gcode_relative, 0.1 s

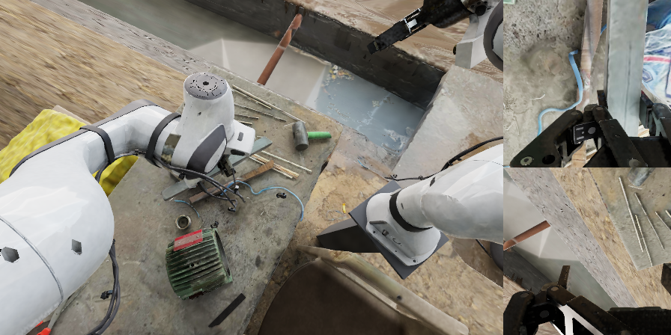R 346 -486 376, 44 -1 -90, 0 100 -1, 88. L 403 -65 110, 1 7 -100, 100 -4 0, 33. Camera 153 -4 756, 28 -19 -94, -56 -83 0

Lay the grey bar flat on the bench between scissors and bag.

T2 G91 G1 X-0.3 Y14.1 Z0.7 A0.0 B0.0 C0.0 S0.0
